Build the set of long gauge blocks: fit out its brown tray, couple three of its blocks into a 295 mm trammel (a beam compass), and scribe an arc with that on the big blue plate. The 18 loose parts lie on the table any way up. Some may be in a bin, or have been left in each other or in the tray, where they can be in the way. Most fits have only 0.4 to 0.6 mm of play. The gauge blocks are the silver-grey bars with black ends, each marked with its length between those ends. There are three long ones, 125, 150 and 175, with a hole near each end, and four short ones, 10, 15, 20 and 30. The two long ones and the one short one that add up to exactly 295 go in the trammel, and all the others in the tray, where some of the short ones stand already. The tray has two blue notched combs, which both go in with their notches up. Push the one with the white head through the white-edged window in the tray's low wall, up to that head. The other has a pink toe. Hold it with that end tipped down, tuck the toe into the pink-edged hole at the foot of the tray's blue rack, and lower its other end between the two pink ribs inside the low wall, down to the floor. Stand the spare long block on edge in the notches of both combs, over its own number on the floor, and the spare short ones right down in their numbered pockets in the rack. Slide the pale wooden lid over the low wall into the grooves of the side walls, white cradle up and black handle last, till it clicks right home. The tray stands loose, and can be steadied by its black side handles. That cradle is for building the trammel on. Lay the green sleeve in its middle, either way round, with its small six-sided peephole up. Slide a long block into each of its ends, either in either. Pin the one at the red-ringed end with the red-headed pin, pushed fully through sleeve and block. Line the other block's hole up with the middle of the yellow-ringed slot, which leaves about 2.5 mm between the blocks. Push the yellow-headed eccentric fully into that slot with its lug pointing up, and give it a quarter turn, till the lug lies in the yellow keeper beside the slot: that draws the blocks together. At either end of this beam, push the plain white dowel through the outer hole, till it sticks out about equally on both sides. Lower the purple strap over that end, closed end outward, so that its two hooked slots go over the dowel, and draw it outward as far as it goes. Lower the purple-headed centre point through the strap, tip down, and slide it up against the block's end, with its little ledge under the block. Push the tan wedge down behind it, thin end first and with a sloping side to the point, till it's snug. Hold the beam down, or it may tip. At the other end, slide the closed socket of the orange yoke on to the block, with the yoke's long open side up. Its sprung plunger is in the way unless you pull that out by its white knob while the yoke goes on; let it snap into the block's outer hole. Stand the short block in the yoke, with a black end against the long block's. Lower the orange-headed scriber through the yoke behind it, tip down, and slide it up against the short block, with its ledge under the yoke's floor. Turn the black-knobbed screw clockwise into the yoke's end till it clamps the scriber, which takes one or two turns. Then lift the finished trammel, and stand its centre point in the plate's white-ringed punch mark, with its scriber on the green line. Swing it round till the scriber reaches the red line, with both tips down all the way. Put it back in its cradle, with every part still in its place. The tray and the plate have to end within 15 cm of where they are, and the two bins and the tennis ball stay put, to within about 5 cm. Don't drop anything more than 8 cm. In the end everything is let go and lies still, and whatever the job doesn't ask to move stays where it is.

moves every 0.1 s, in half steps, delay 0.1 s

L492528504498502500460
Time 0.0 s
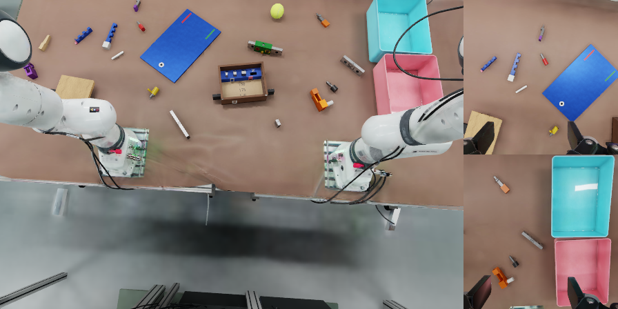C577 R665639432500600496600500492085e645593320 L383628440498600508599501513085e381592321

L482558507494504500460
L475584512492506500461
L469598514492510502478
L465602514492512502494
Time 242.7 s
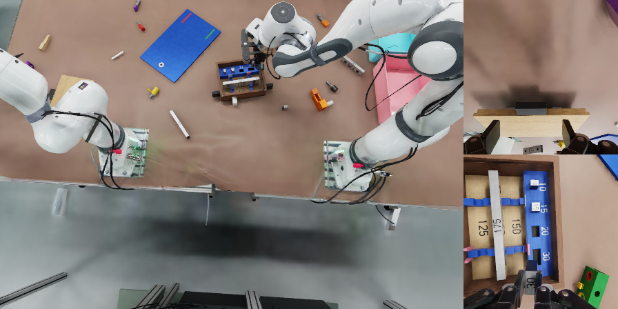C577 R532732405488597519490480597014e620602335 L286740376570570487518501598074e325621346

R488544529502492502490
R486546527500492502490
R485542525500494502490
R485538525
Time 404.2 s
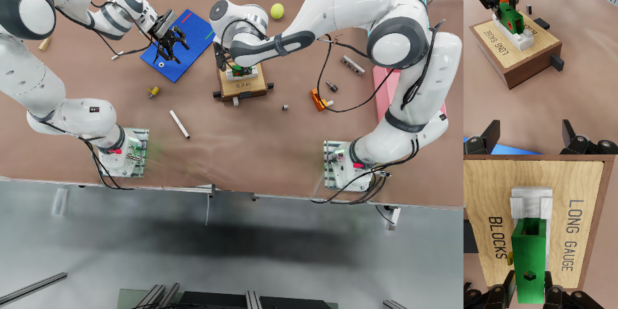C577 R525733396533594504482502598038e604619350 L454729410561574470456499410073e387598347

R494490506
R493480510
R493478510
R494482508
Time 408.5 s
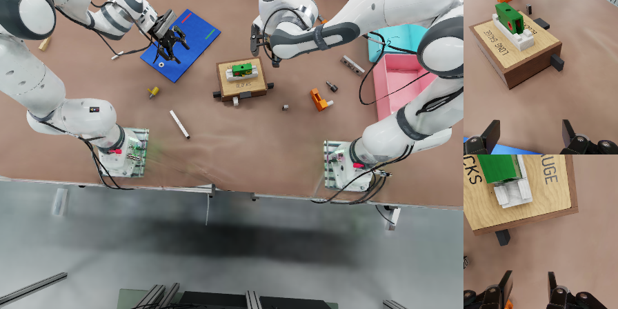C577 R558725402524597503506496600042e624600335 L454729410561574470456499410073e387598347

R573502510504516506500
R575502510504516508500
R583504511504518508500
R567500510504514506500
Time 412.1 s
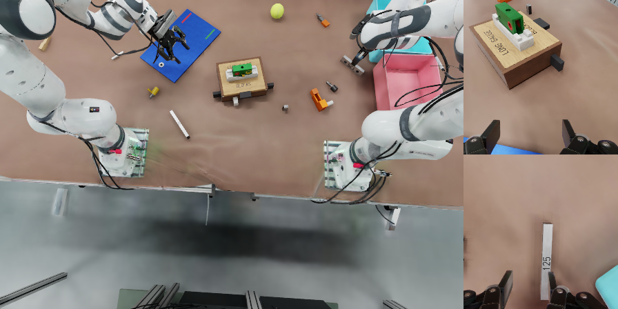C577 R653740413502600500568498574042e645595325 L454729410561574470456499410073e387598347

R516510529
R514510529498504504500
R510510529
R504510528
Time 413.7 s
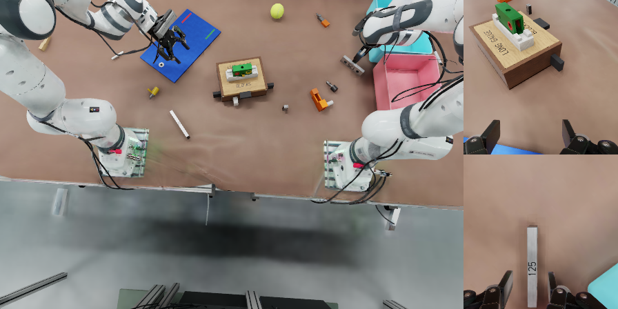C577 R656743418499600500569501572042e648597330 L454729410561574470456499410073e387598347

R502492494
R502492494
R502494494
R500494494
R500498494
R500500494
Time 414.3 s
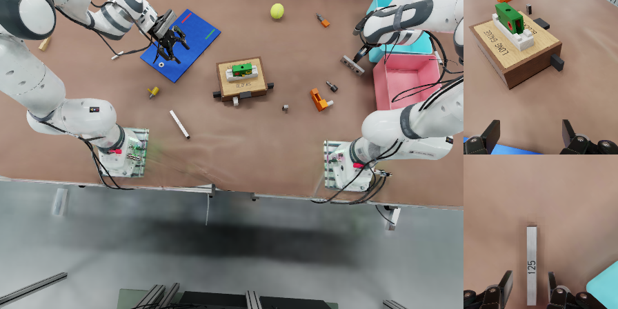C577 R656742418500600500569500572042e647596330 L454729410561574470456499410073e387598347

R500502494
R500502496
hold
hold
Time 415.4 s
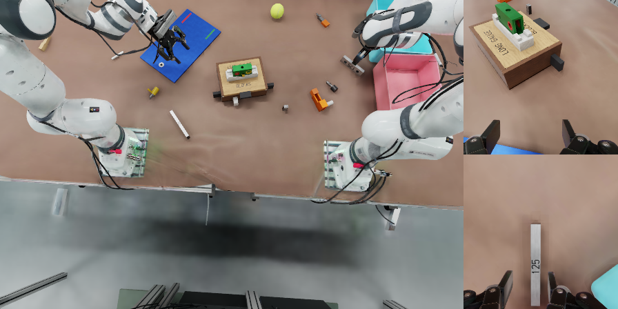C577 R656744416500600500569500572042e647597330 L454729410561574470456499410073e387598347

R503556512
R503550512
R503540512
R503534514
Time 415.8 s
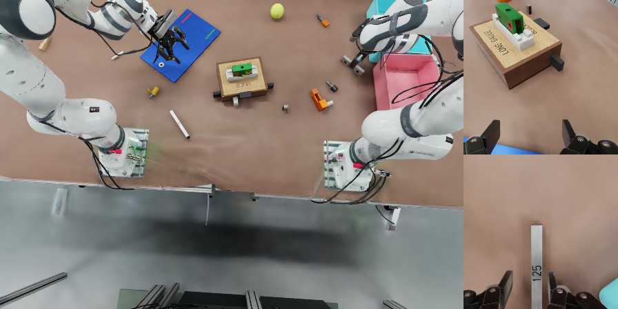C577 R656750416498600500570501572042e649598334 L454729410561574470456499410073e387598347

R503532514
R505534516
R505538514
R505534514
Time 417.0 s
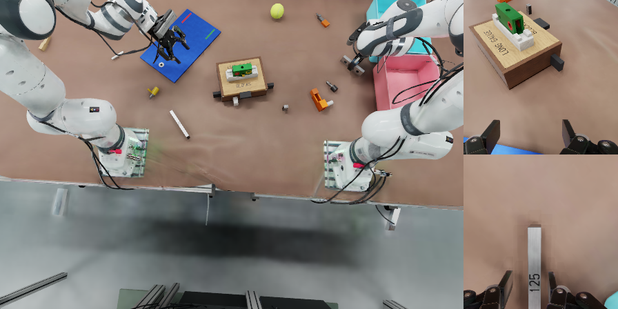C577 R656755416500600500570500572042e650601339 L454729410561574470456499410073e387598347

R500504506
hold
R500494498
R500494496
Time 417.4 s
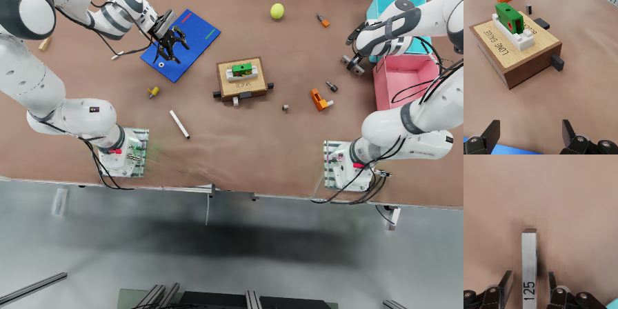C577 R656757418500600500570500572042e651602341 L454729410561574470456499410073e387598347

R500494496
R500494496
R500494496
R502494496
R502494496
R502494496
R502494496500498500500
R500496494
R500498492
R500500492
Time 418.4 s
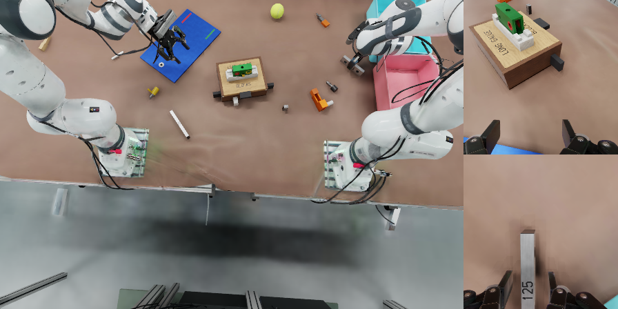C577 R656756418500600500570500572042e651602341 L454729410561574470456499410073e387598347

R500500492
R500500494
hold
hold
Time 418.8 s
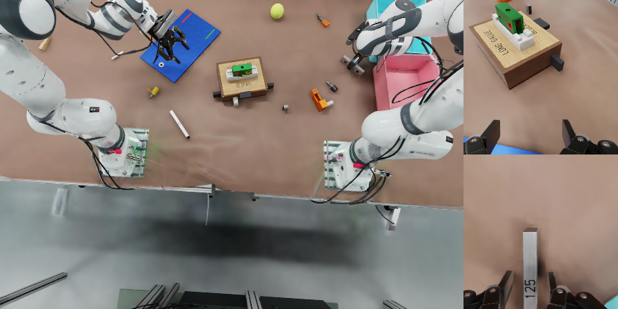C577 R656756417500600500569500572042e651602340 L454729410561574470456499410073e387598347

hold
R500500500500498500460
R500500500500500500460
R500500500500500500460
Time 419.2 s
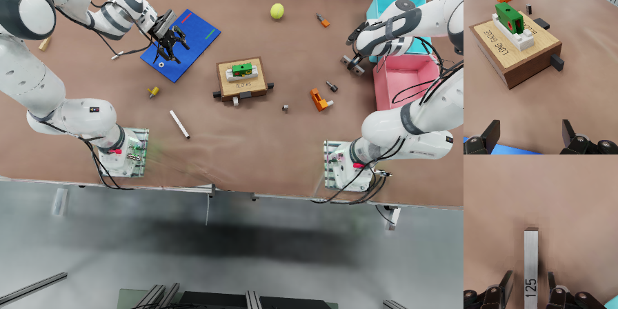C577 R656756417500600500569500572033e651601340 L454729410561574470456499410073e387598347

R500500500500500500475
R500500500500500500486
R500500500500500500486
R500500500500500500486
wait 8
R500480500 L521486517500496498500
R500460500 L544472531500492498500
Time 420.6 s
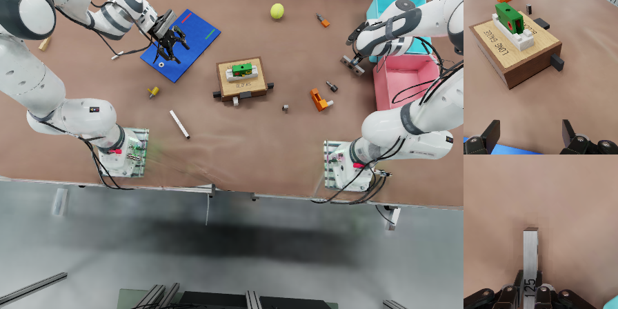C577 R656756417500600500569500573014e650601340 L454729410561574470456499410073e387598347

R500450500 L557464543502492498500
R480438499502496502490 L573456554502490498500
R460436496502492502490 L582454557502488498500
R447442493502492504490 L577460555500488498500
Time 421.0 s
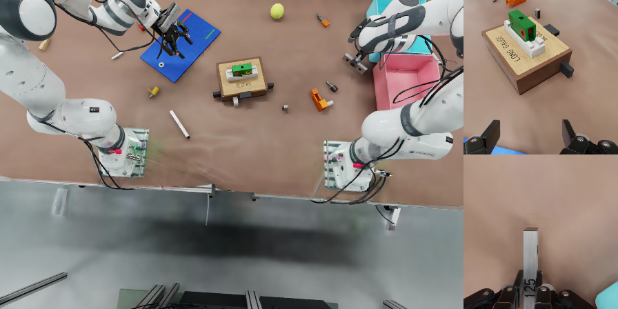C577 R656750417501600500567500574014e649599336 L460725415561574472459499409073e387598347

R427452488502488504490 L559474541500492498500
R411462487500484504490 L538488528500494496500
R399470486500480504490 L521500519
R419480491500486506490 L513502513
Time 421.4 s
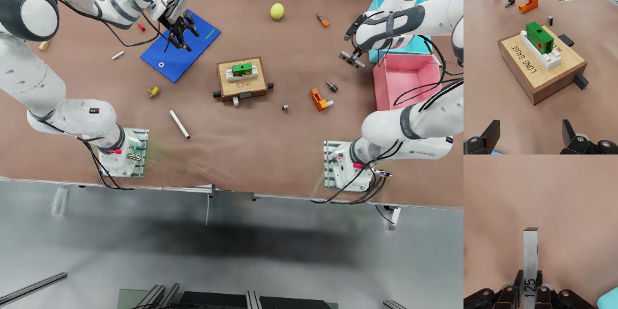C577 R647744416502600500561499579014e645596329 L467720420562574475463500407073e389599348

R417480493500486506490 L513500511
R417480493500484506490 L513498511
R405476492500482506490 L513496511
R422480495502488506490 L512498507
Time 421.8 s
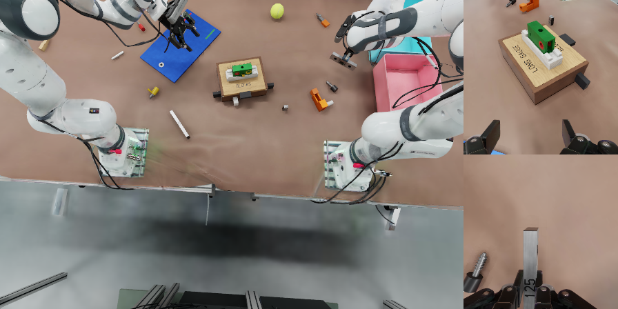C577 R636742414502600499553500585014e642595326 L467721420562574475463500407073e389599349

R417476493502486504490 L510498503
R413476491502486504490 L506500502
R403472488500482504490
R421478493500488506490
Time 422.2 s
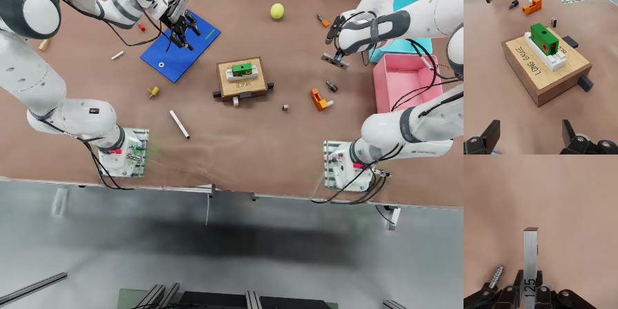C577 R625739412502600500545499589014e640594324 L468721421564573475464500407073e389599350

R417476491500488506490
R413474493500486506490
R401472492500482506490
R418476497500486506490
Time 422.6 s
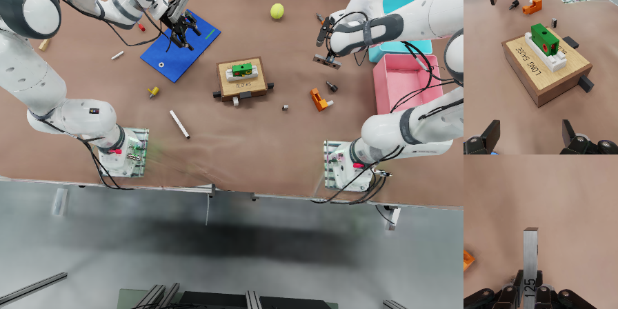C577 R615737410502600500537499593014e637594322 L469721421564573475464500407073e389599350

R412474497500486506490
R406472500498484506490
R394470500498482506490
R412474503498488506490
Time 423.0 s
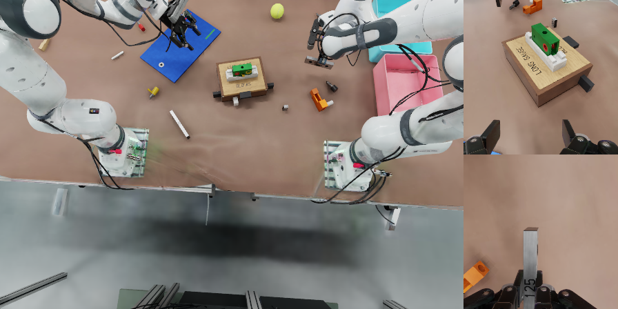C577 R604735408503600501528499596014e635594320 L468721421564573476464500407073e389599350

R408472503498486508490
R404474502498486508490
R392472498498482508490
R408476499498486508490
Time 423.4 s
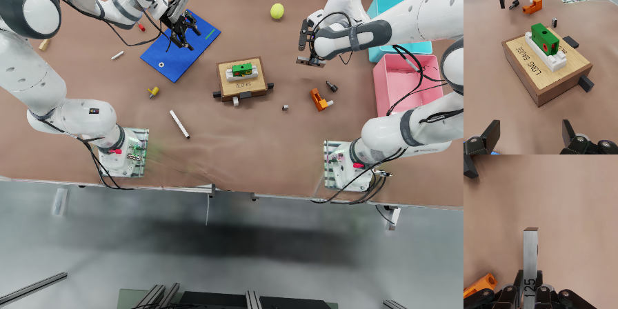C577 R594732406503600501519498598014e633594319 L468721421564573475464500407073e389599350

R402476500496486506490
R400476500496484506490
R388476501496482506490
R406482504496486506490
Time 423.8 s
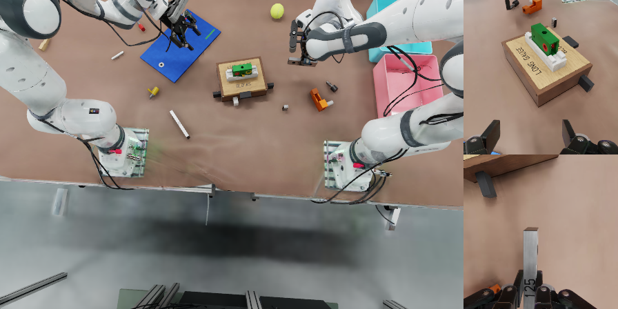C577 R583729404503600502510498599014e632594319 L468721421564573475464500407073e389599350

R402486504496484506490
R398488504494484506490
R386488503494480506490
R404492508494484506490
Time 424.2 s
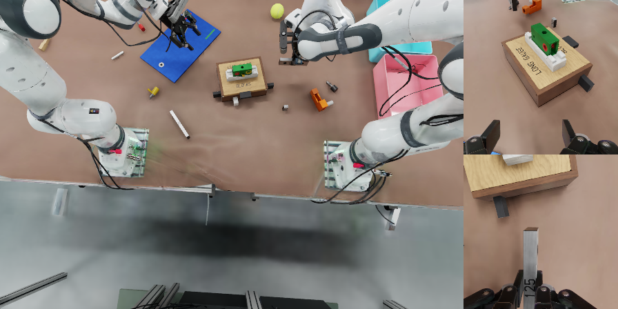C577 R572726402502600502501498600014e630594319 L468721421564573475464500407073e389599350

R402492508496484504490
R406492508496484504490
R406490508496484504490
R408490505494486504490
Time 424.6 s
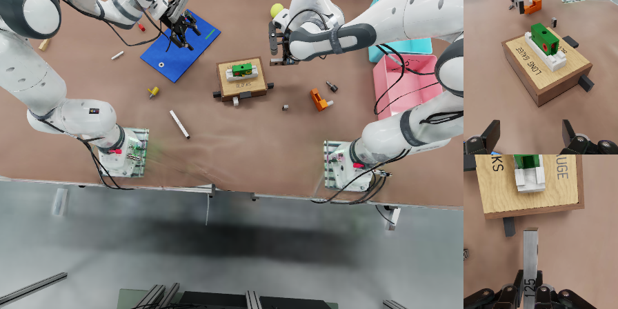C577 R562724401502600502492498600014e629595322 L468721421564573475464500407073e389599350

R422494509496490504490
R430500510496492504490
R438508510496494504490
R442510509496494504490
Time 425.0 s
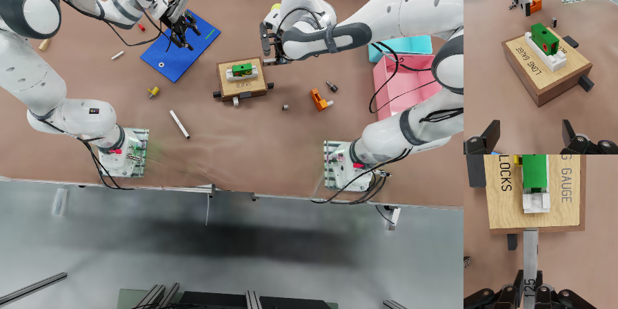C577 R555722400502600502486498599014e627596324 L468721421564573475464500407073e389599350

R444512509496496504490
R446510509496496504490
R446510509496498504490
R446508507496498504490
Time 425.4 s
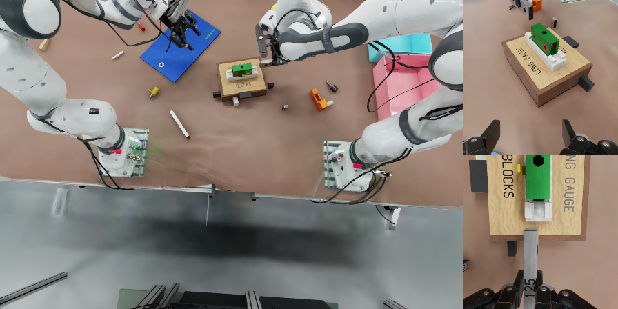C577 R551724400502600502482499598014e627596326 L468721421564573476464500407073e389599350

R450508509
R456506509
R461504510
R465504510
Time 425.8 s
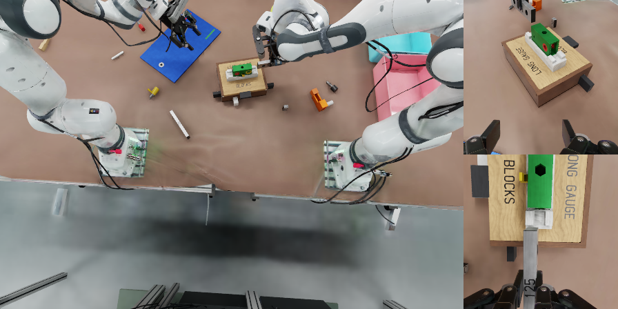C577 R549724399501600501480499598014e626597328 L468721421564573476464500407073e389599350

R467504510
R466504508
R468504508
R470504508
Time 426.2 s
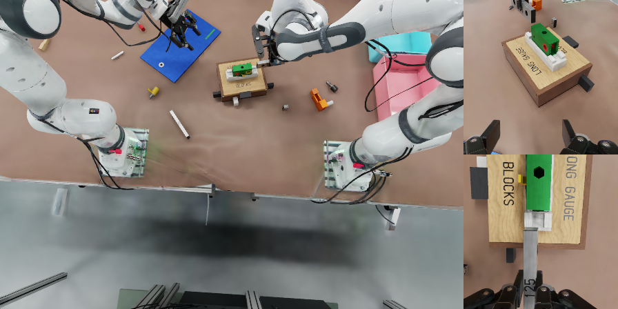C577 R548724400501600501480499598014e626598329 L468721421564573476464500407073e389599350

R478504507
R488504507
R498502504
R504498502
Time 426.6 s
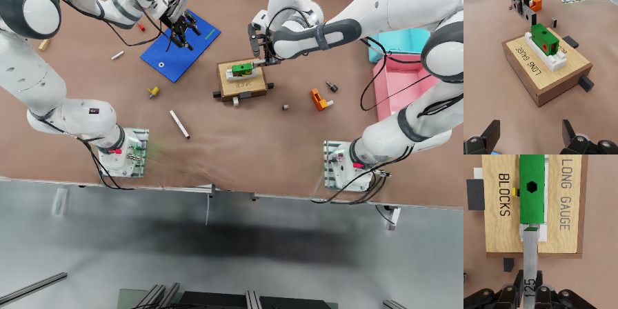C577 R544725401500600500481500598014e625599332 L468721421564573476464500407073e389599350

R508496500
R508494500
R508494500
R506494498
R506494498
R506494498
R506494498
R506496498
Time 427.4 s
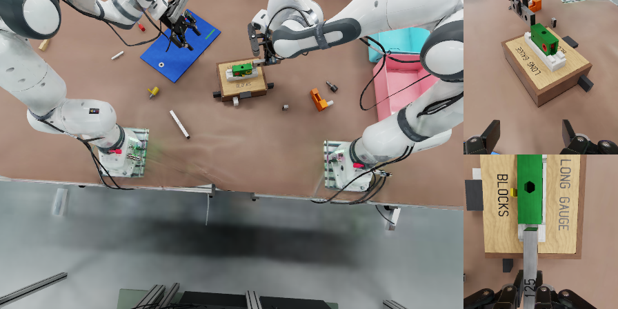C577 R544725401500600500482500598014e625599332 L468721421564573475464500407073e389599350

R506500496
R504502496
R504504496
R502504498
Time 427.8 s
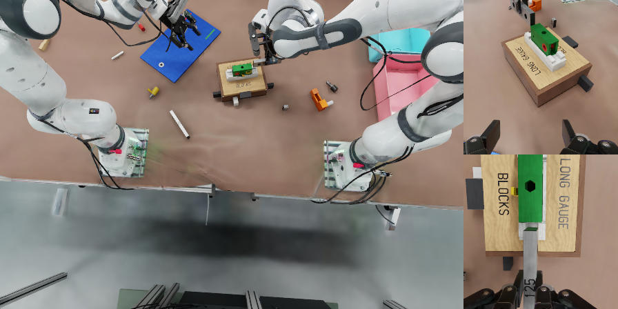C577 R545724401500600500482500598014e625599332 L468721421564573475464500407073e389599349

hold
hold
hold
hold
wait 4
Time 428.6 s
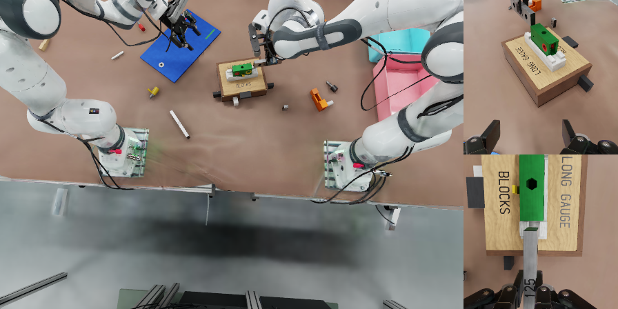C577 R545725401500600500482500598014e625599332 L468721421564573475464500407073e389599349

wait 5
R500508498
R500514498
R500520498
R500522500
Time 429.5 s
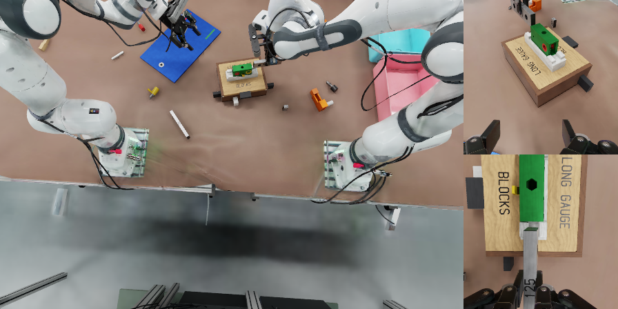C577 R545725400500600500482500598014e625599332 L468721421564573475464500407073e389599349

R498524502500498498490
R496526504
R494522504
R492520504
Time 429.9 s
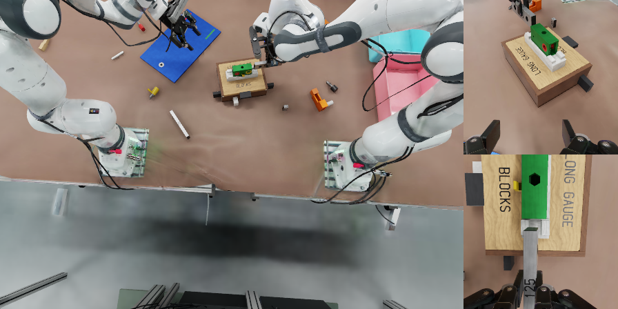C577 R546727400500600501481499598014e625599332 L468721421564573475464500407073e389599349

R490516505
R490514507
R492512506
R492510504
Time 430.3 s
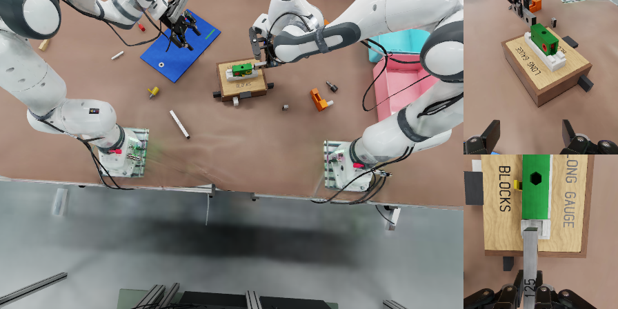C577 R546728400501600501480499598014e625599332 L468721421564573475464500407073e389599349

R492508504
R492502504
R492498506
R494496504
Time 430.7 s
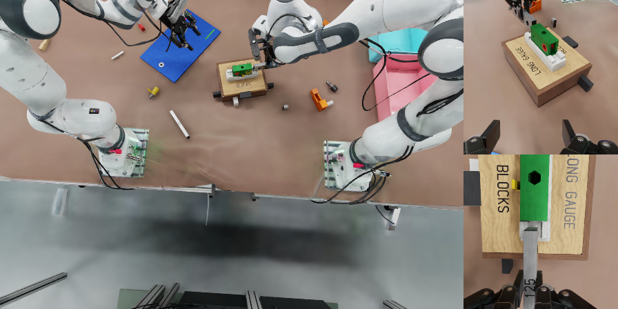C577 R545730400501600500480500598014e624600334 L468721421564573475464500407073e389599349

R498496502
hold
R504498498
R504500498
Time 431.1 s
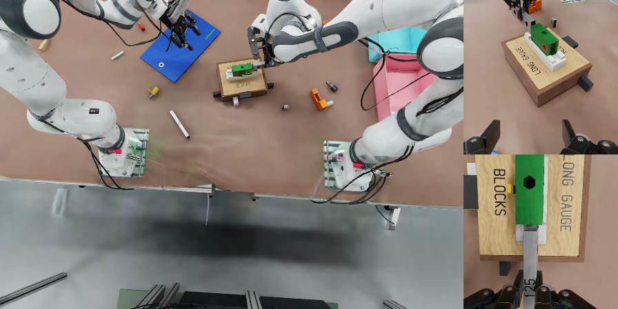C577 R544729401500600500481500598014e624600335 L468721421564573475464500407073e389599349

R504500498
R504500498
R504498498
hold
R502502500
R500506500
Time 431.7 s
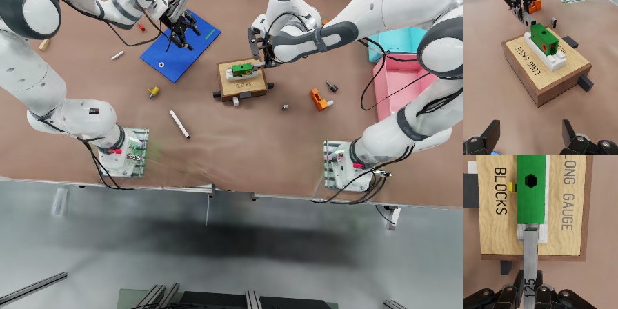C577 R545729401501600500481500598014e624600335 L468721421564573475464500407073e389599349

R500508500
R500512500
R498516498
R498518498
R496514500
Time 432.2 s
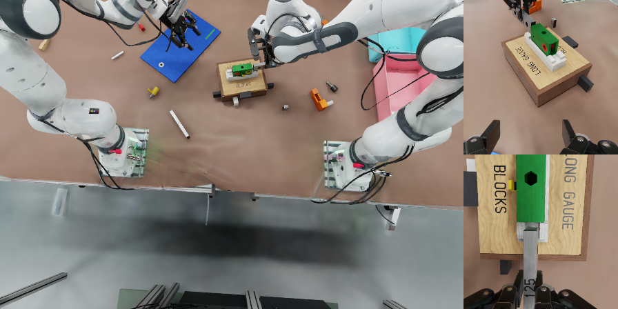C577 R545730401501600500481500598014e624601335 L468721421564573475464500407073e389599349

R496510500
R496508502
R494506500
R494506500
R494506500
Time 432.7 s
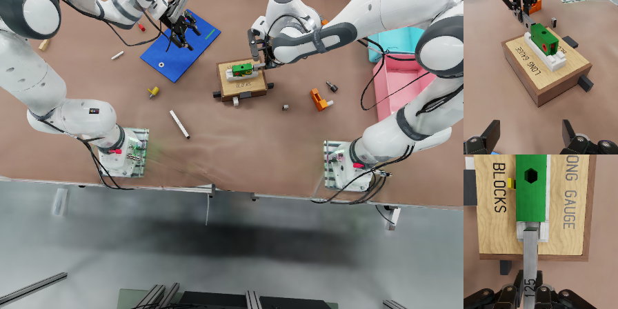C577 R545731400502600500481500598014e624601336 L468721421564573475464500407073e389599349

R496504500
hold
hold
hold
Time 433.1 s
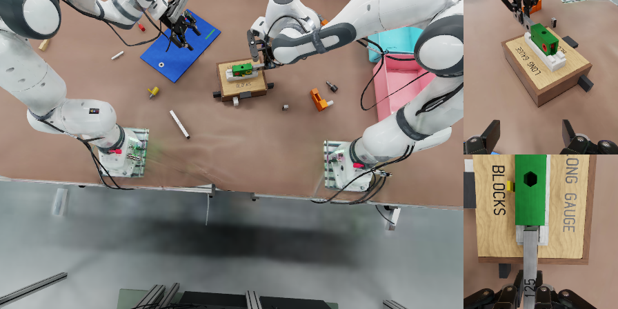C577 R544732400501600500481500598014e624601336 L468721421564573475464500407073e389599349

hold
R498500500
R494500498500500498490
R492500498
R488500499500500496490
R486500497
R486500497
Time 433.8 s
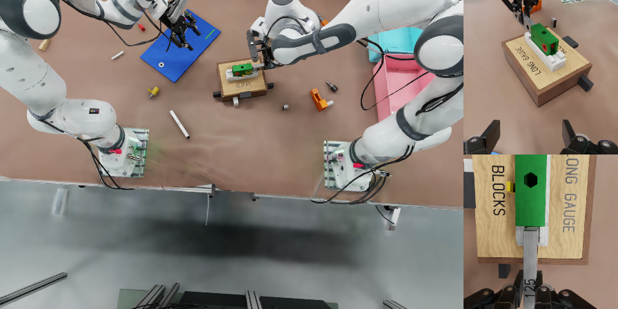C577 R544732400501600501480499598014e623601336 L468721421564573475464500407073e389599349

R486500497
R488500499
R488500499
R486500497
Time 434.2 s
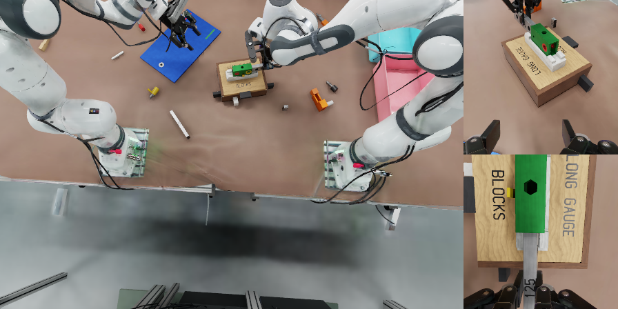C577 R543732400502600501480499598014e623602337 L468721421564573475464500407073e389599349

R484500497
R482500497498500496490
R476500495
R472502494
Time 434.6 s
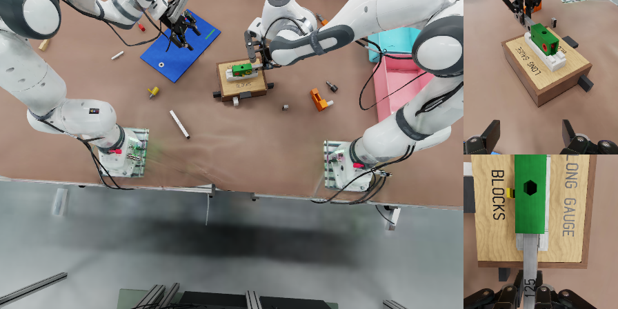C577 R542732400503600502481499598014e622602337 L468721421564573475464500407073e389599349

R466502494
R466502494
R474502496
R480502497
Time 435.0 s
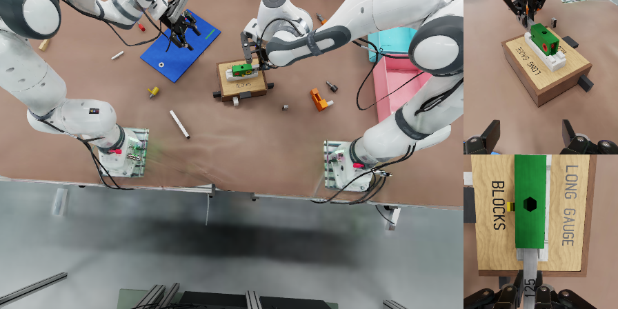C577 R538732399502600502480499598014e621603338 L468721421564573475464500407073e389599349

R482502497496500498490
R482500497
R486500497
R490500499
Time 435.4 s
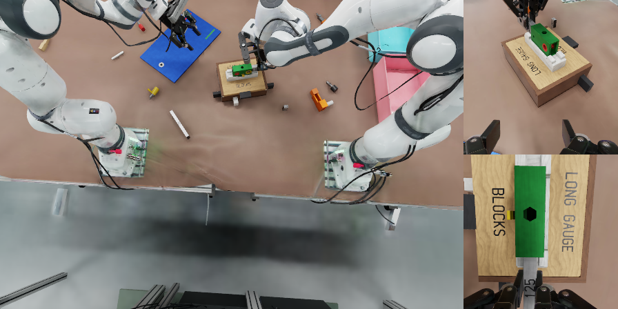C577 R536732399502600502480499598014e620603339 L468721421564573475464500407073e389599349

R492500498
R494500498
R494500498
R494500498
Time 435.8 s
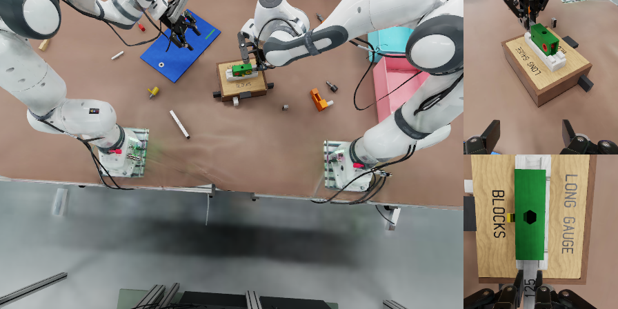C577 R536732399502600501481499598014e620604339 L468721421564573475464500407073e389599349

R496500498
hold
hold
hold
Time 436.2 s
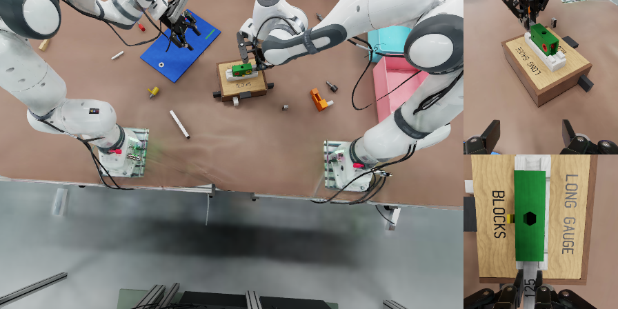C577 R536732399503600500481500598014e620604340 L468721421564573475464500407073e389599349

hold
hold
R498502498500500502520
R498502498500500502520
R498502498500500502520
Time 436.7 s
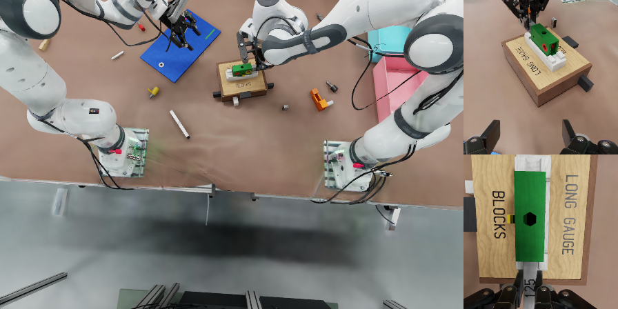C577 R535732399503600500480500598019e619604340 L468721421564573475464500407073e389599349

R500500500500500502511
hold
R506500502
R506500502
